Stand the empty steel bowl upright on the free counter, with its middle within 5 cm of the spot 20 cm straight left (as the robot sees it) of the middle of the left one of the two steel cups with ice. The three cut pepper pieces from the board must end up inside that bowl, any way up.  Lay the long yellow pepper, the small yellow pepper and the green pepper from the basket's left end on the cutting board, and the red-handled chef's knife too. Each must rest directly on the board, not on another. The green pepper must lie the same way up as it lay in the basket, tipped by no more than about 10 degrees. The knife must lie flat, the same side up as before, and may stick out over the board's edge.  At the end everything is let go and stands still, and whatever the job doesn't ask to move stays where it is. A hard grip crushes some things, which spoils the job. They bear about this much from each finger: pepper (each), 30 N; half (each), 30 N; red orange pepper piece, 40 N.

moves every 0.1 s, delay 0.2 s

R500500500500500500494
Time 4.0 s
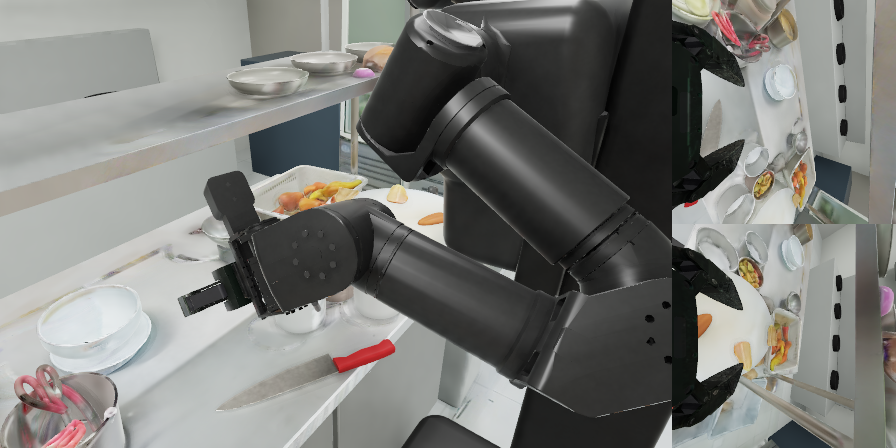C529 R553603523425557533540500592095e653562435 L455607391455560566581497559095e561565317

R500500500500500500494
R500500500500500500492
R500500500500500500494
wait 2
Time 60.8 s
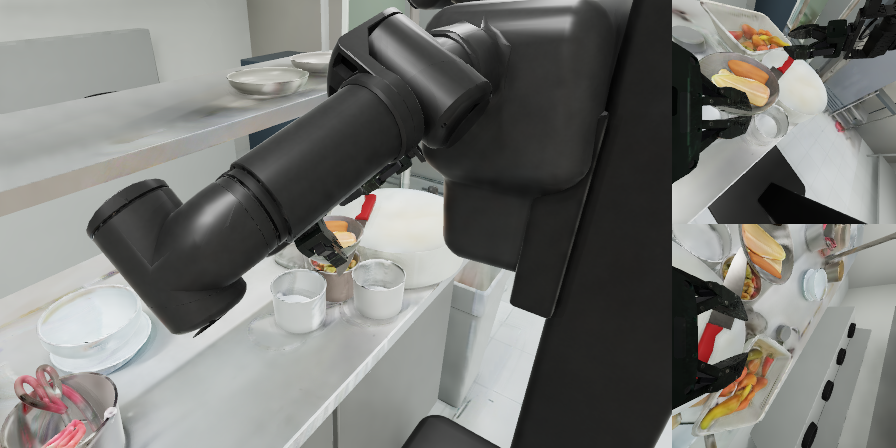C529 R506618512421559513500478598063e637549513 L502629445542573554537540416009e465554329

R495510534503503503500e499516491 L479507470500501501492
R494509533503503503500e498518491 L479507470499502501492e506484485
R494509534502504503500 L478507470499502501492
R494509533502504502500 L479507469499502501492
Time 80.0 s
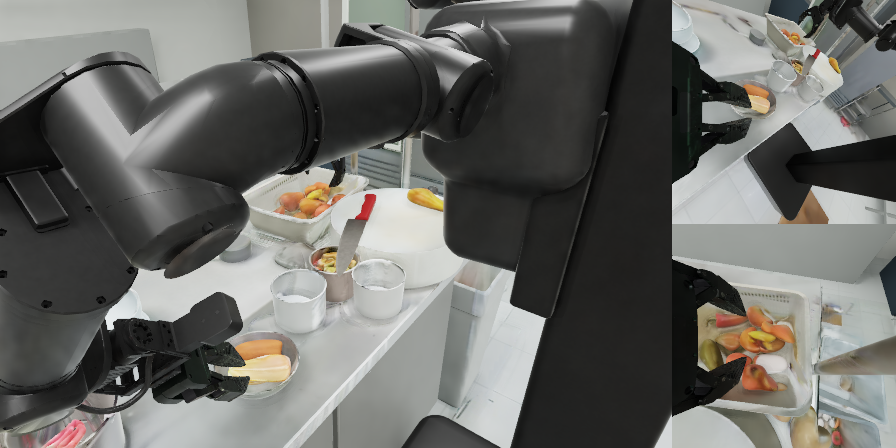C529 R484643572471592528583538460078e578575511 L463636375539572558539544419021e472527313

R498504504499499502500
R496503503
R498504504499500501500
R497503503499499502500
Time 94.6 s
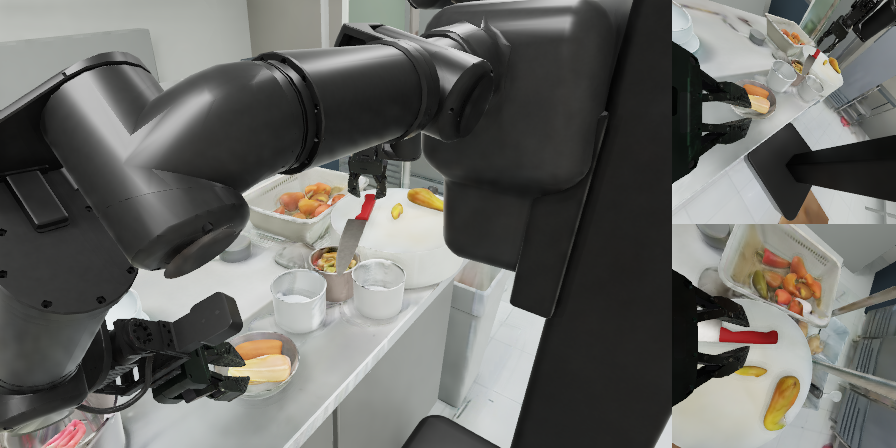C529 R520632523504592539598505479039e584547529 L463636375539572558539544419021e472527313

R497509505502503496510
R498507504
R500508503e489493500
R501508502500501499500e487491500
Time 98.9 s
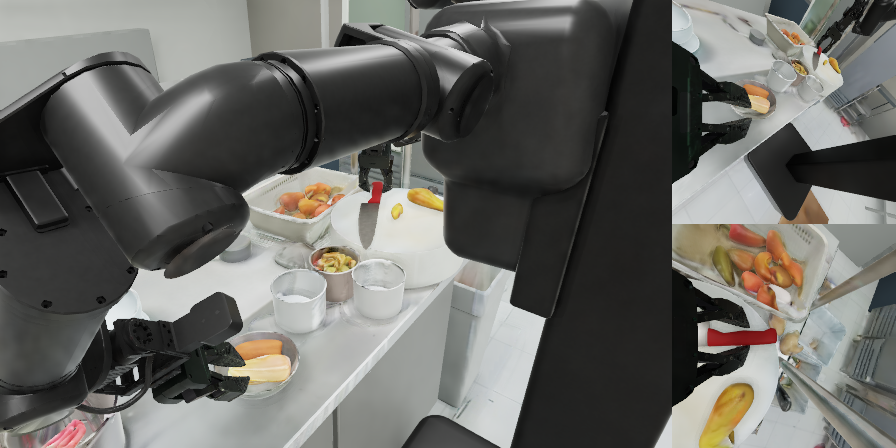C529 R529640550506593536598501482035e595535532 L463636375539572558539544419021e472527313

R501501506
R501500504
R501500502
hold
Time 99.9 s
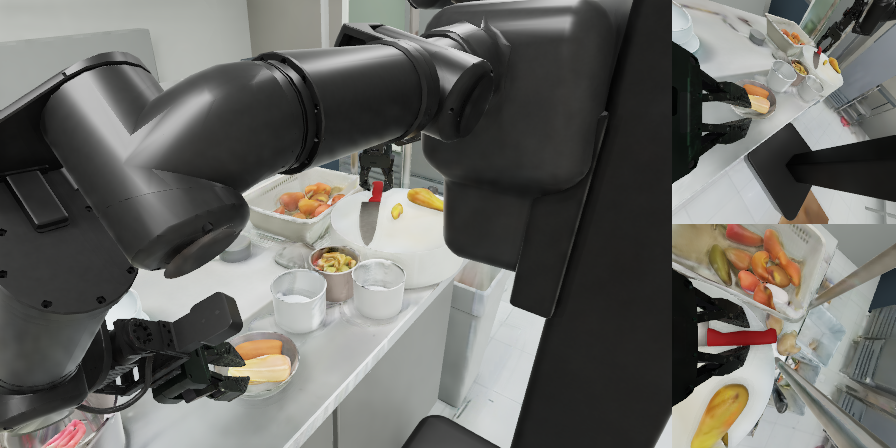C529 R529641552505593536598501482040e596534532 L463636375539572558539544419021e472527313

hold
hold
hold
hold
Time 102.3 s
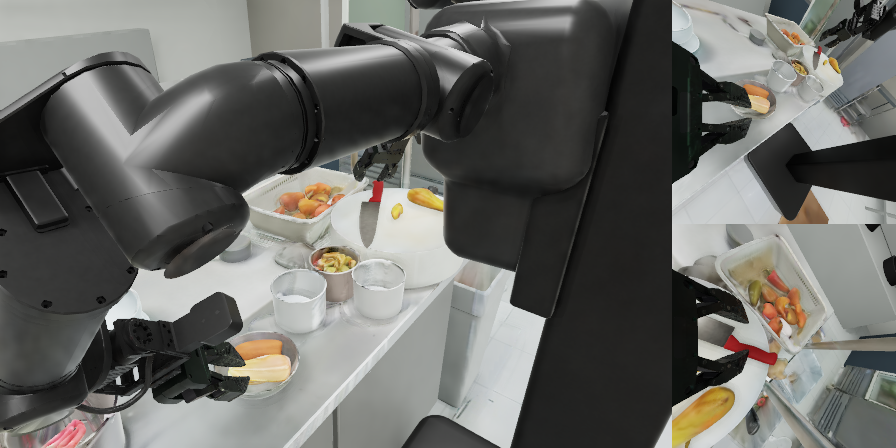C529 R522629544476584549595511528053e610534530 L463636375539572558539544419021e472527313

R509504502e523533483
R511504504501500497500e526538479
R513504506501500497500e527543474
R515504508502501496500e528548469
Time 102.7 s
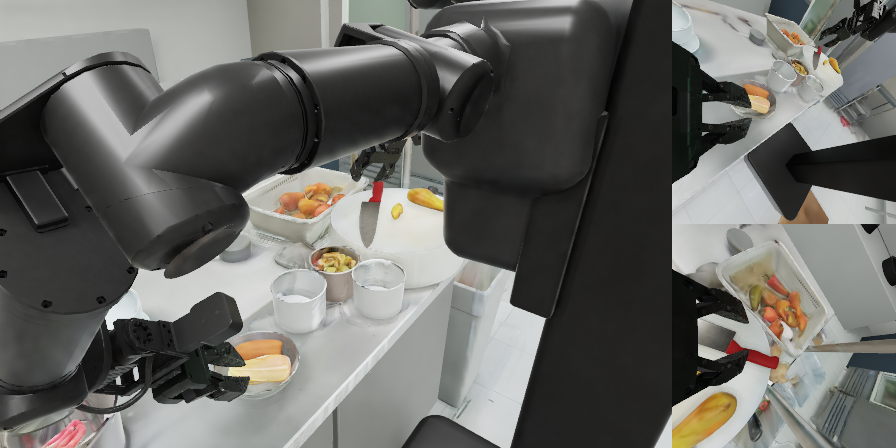C529 R520629542474584547595514527053e615542527 L463636375539572558539544419021e472527313

R518503511502502496500e529552464
R521504514503502496500e529556459
R525504517503503495500e527546463
R530505520503505495500e525536469
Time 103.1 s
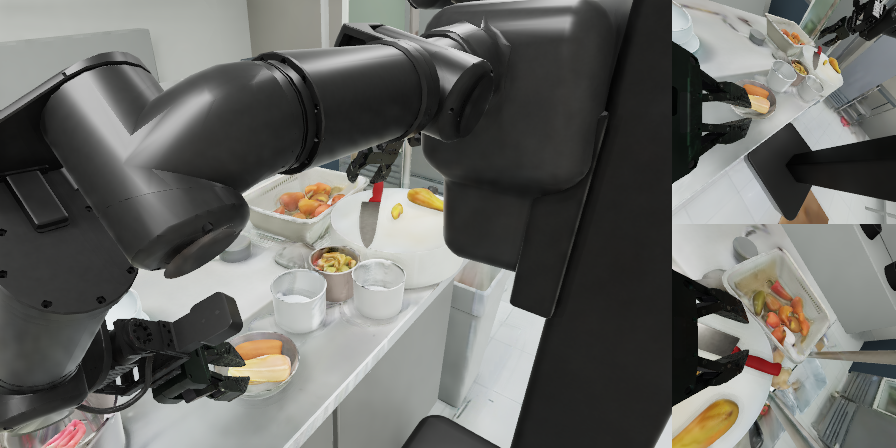C529 R517629539472585545594516530053e617551523 L463636375539572558539544419021e472527313

R532506522503505495500e523525475
R531506521503505494500
R527506517503503494500
R520502515504501495500
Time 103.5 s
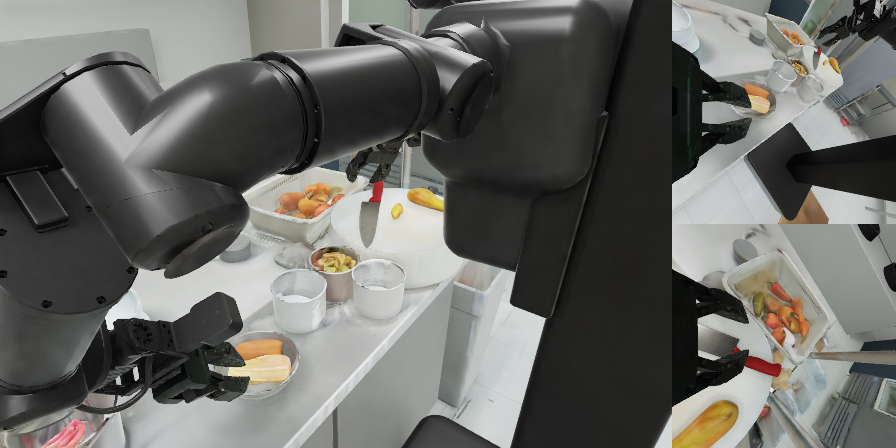C529 R517629540472585545595516528053e621560517 L463636375539572558539544419021e472527313

R518500515504501496500
R518500516505501496500
R518500516505501496500
R518500515504501495500
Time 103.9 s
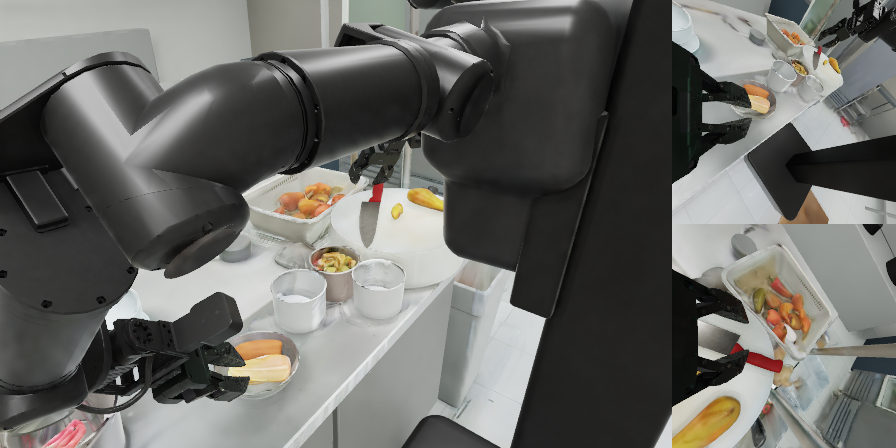C529 R519630540473585545595516527053e622561516 L463636375539572558539544419021e472527313

R512500511503501497500
R507499507
R504500504
R501499502
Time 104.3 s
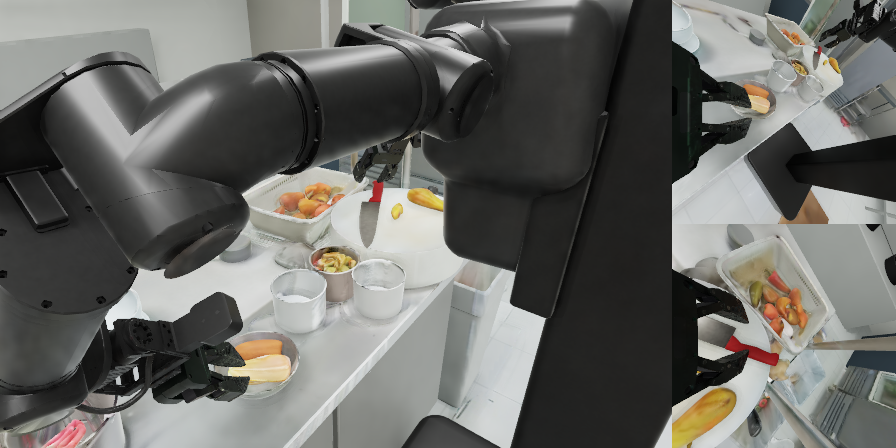C529 R523630543476585548596512527053e623561515 L463636375539572558539544419021e472527313

hold
hold
hold
hold
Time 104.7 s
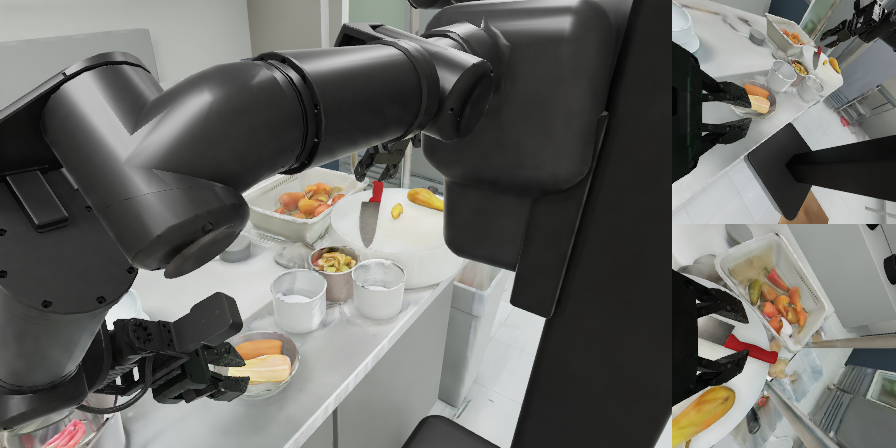C529 R523630544477584548596511527053e624561515 L463636375539572558539544419021e472527313

R494502500502496502505
R488503501504492504505
R484507500506488506500
R480508500508486508500
R480511499508485507500
R479511499507485506500
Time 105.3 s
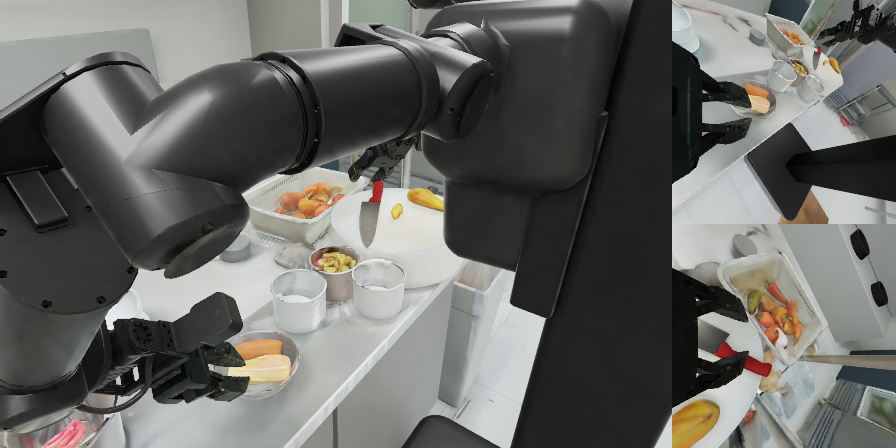C529 R516630545463578551590517541057e624560515 L463636375539572558539544419021e472527313

R476510500507484505500
R473509500507483505500
R471508501508484502500
R470508502508484500500
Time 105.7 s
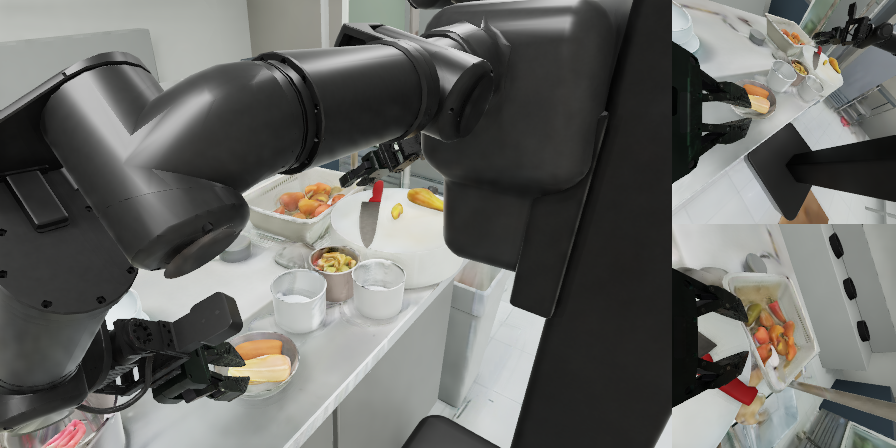C529 R506634544444568548576519562057e624562514 L463636375539572558539544419021e472527313

R467506501507483498500
R470505503507484495500
R470504502505483494500
R471505501502482494500
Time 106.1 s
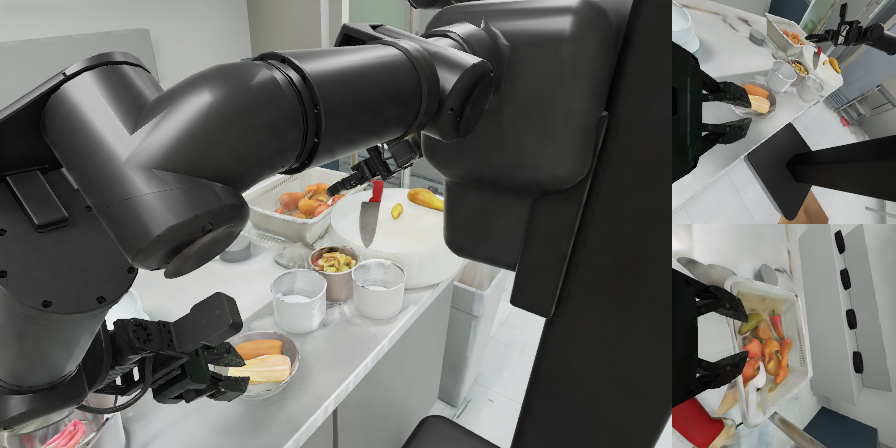C529 R495638544435565540559509580057e618564516 L463636375539572558539544419021e472527313

R475505501500483493500
R478505501499484491500
R480505500497485491500
R480505500496485491500
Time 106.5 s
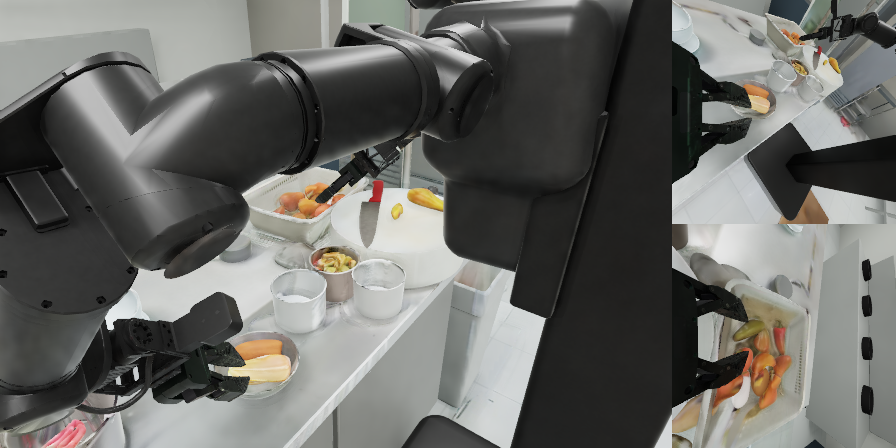C529 R486643543434572524537503593057e607564519 L463636375539572558539544419021e472527313

R482510500497487491500
R483510501499489492500
R486510499499491494500
R490505499500495497500
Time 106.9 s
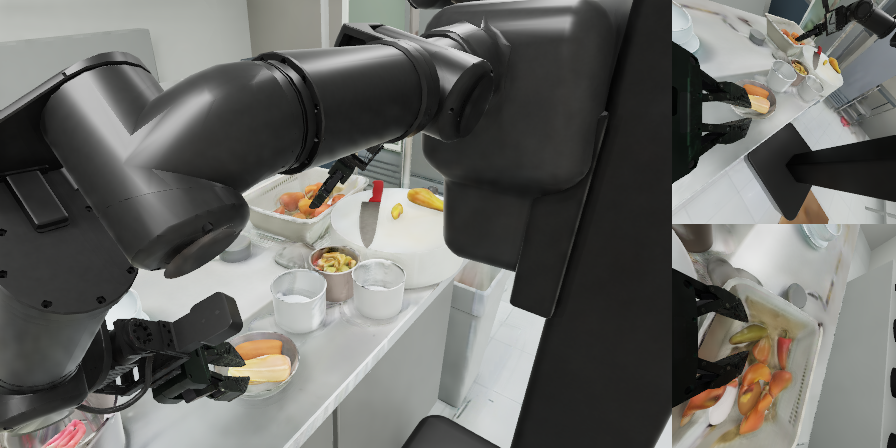C529 R481648543442581507518504598057e593563522 L463636375539572558539544419021e472527313

R494505499500497498500
R497508499
R498508499500498499500
R498507499
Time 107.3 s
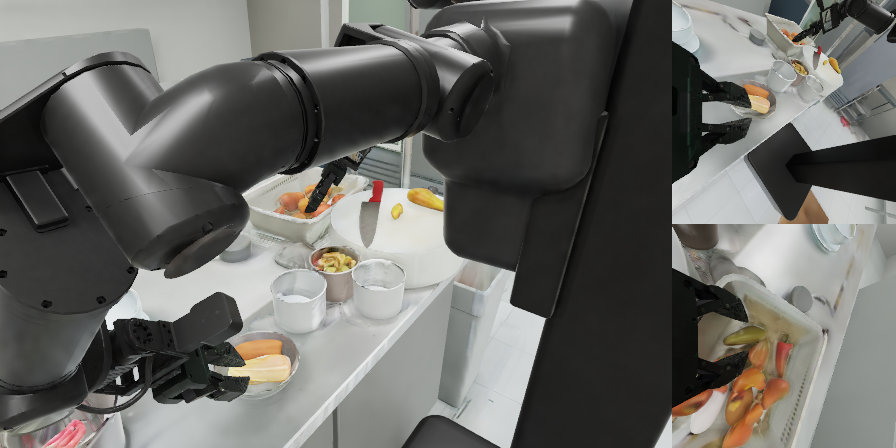C529 R478651542446584503511504599057e585562522 L463636375539572558539544419021e472527313

R498505499500499499500
R498505499499499499500
R498505498499498499500
R498505500
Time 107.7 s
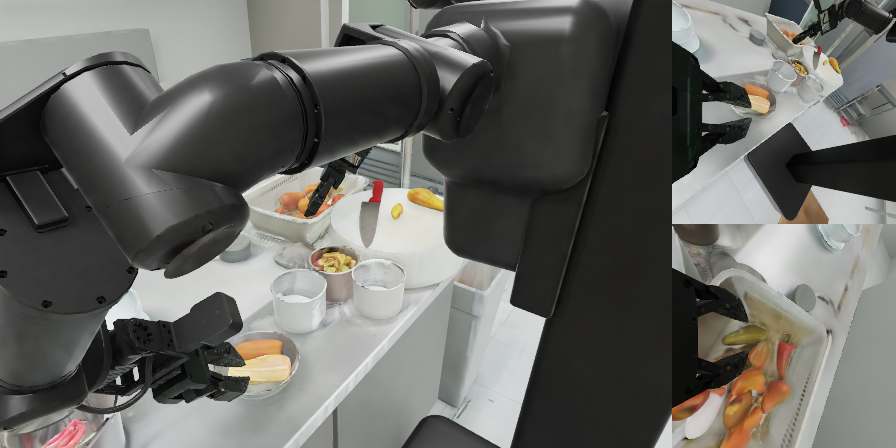C529 R477654542447585502509504599057e583563522 L463636375539572558539544419021e472527313

R498503499
hold
hold
hold
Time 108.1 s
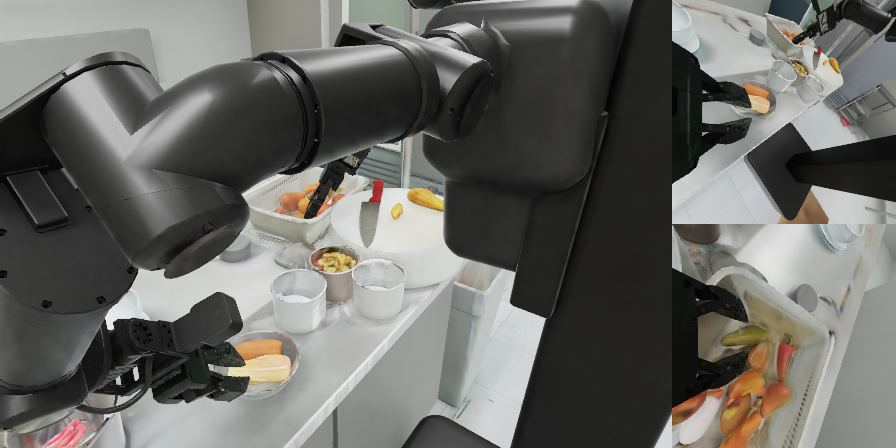C529 R477655542448585501508504600057e582563521 L463636375539572558539544419021e472527313

hold
R497504499501500499500
R495509498502500499500
R493513496
R494514497501500499500
R496513498
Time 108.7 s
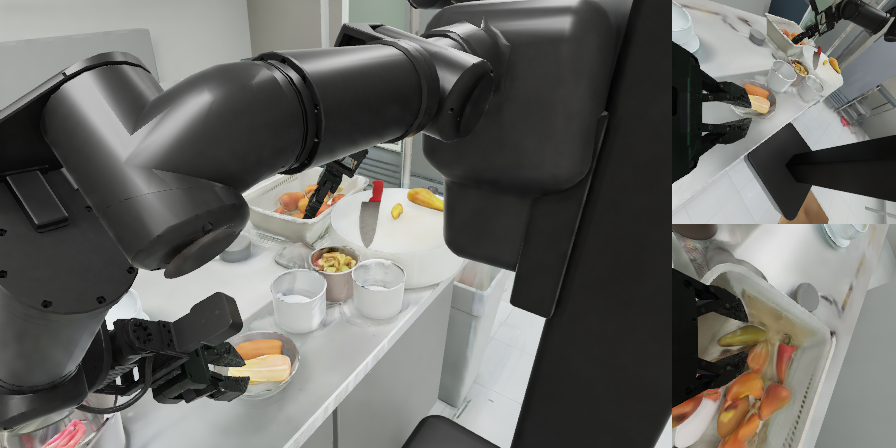C529 R475657542448585502508503600057e580564520 L463636375539572558539544419021e472527313

R496510498
R497507499
R498506499
R498506499
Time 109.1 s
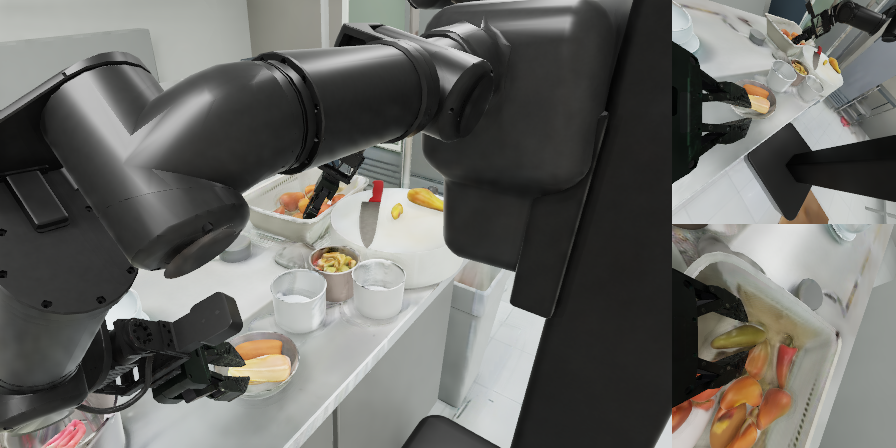C529 R474662541449586503508502600057e576566518 L463636375539572558539544419021e472527313

R498506499
R498505499
R498505500
R499503500
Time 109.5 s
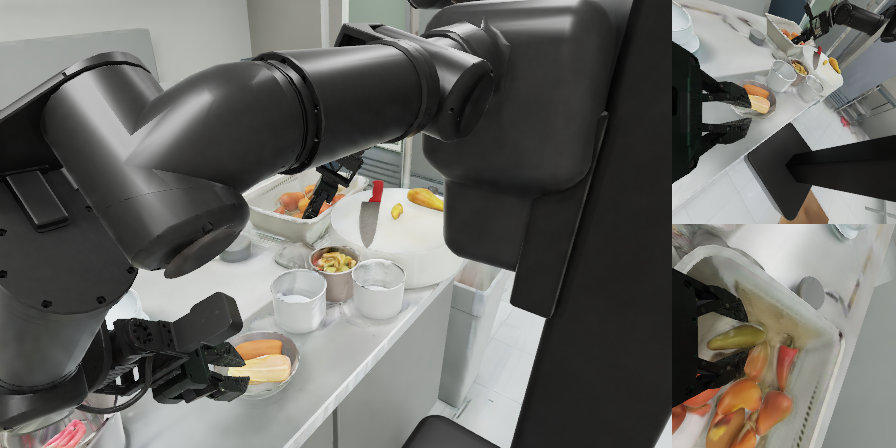C529 R473664541449586503508502600057e575566517 L463636375539572558539544419021e472527313

hold
hold
hold
R500500500501500500494
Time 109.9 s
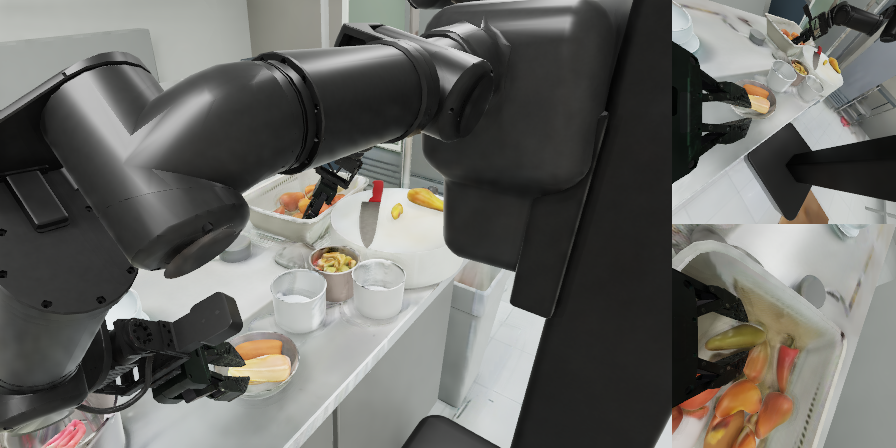C529 R473665541449586503508502600057e574567517 L463636375539572558539544419021e472527313

R500500500501500500494
R500500499500500500487
R501501500500500499487
R501501500500500499487
R500500501500500500487
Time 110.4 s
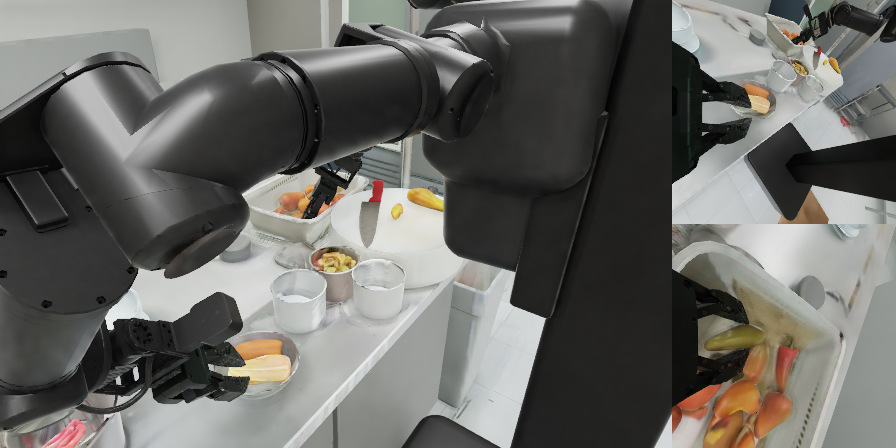C529 R472665541449586503508501600051e574567517 L463636375539572558539544419021e472527313

R500500500500500500487
R500500500500500500487
R500500500500500500494
R500500500500500500494
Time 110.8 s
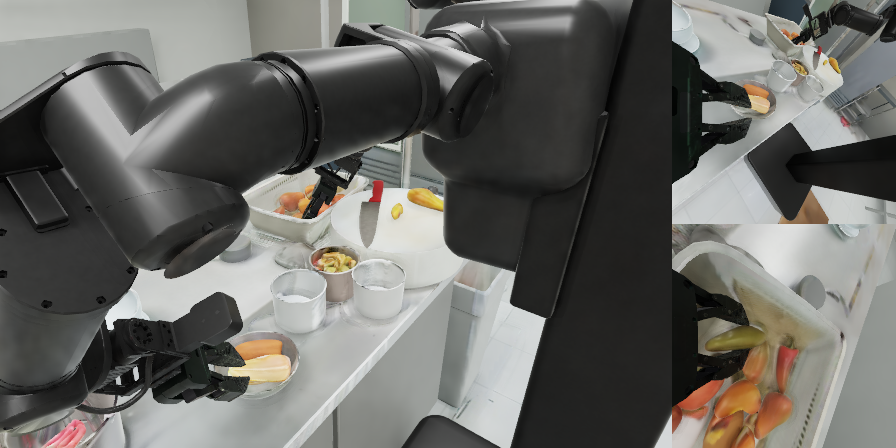C529 R472665541449586503508501600043e574567517 L463636375539572558539544419021e472527313

R500500500500500500494
R500500500500500500504
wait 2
R500491500
R500481500
R497468503501500502500
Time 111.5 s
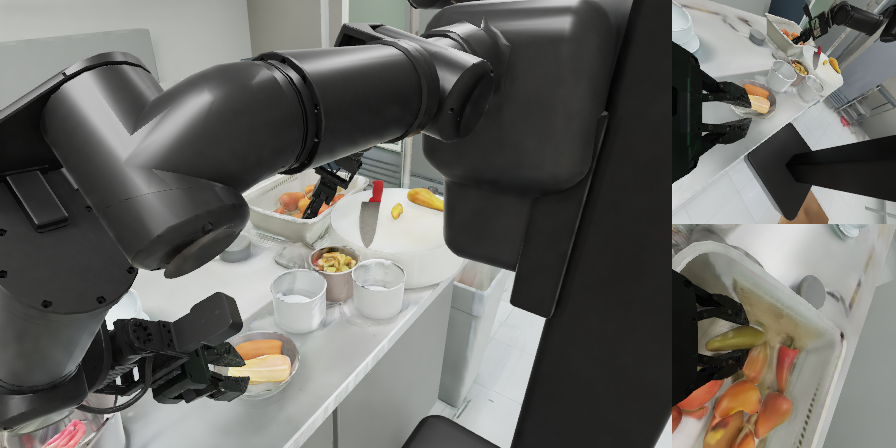C529 R473665541449586503508501600043e574566517 L463636375539572558539544419021e472527313

R495461505501501503500
R499460503503501508500
R503460502505501512500
R516468498507502514500
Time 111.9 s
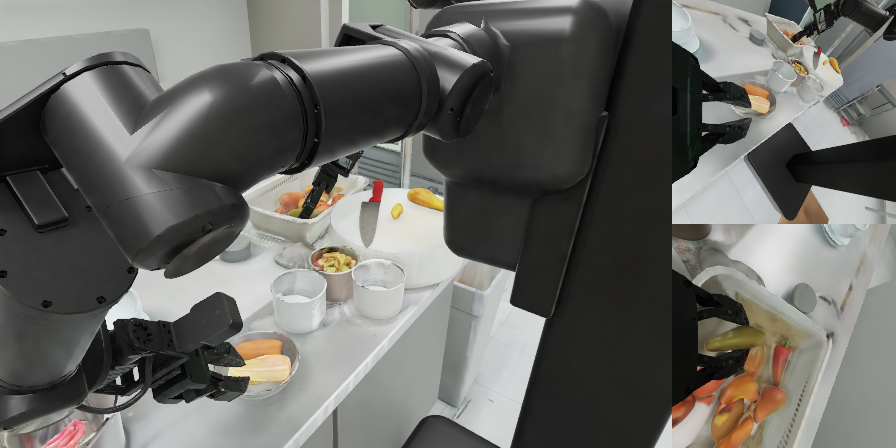C529 R472653541447585504509500600043e579563520 L463636375539572558539544419021e472527313

R522472497508503516500
R527477492508502515500
R530480492508502514500
R531482489507503512500
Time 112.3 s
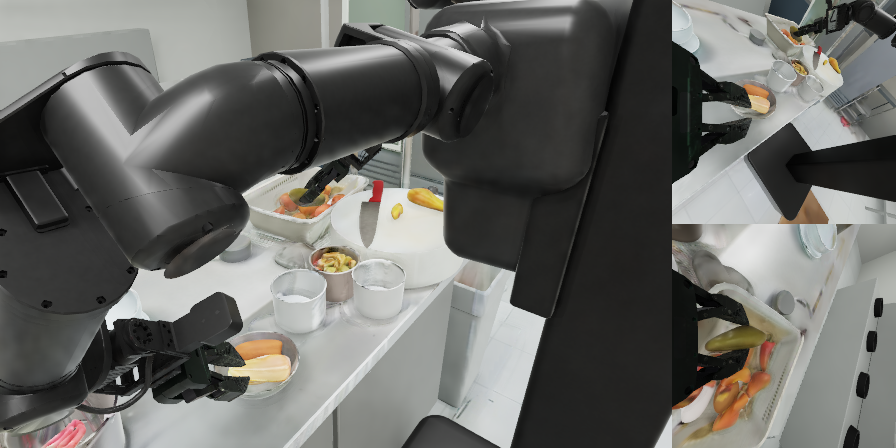C529 R476639540430570515513492599043e598562522 L463636375539572558539544419021e472527313

R534486488506505508500
R534489484503506504500
R534490483501507502500
R533492483499509499500
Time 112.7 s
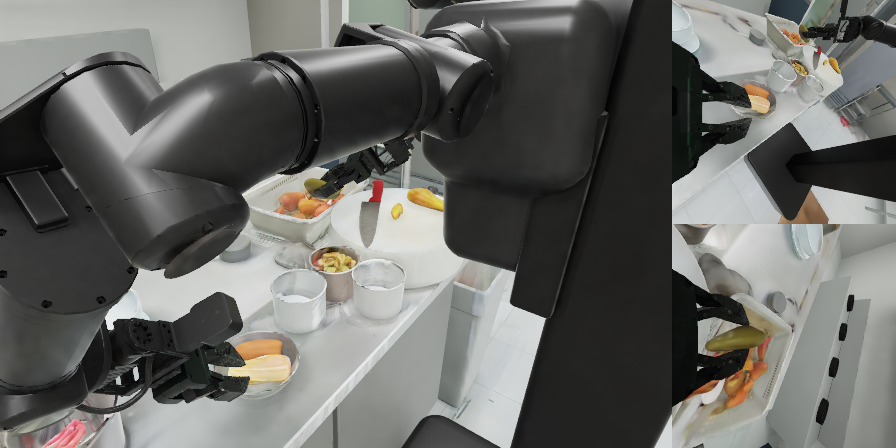C529 R485631538421557525520485597043e614558521 L463636375539572558539544419021e472527313

R533495481498510497500
R531495480496510496500
R531496480495510495500
R531496482495510495500
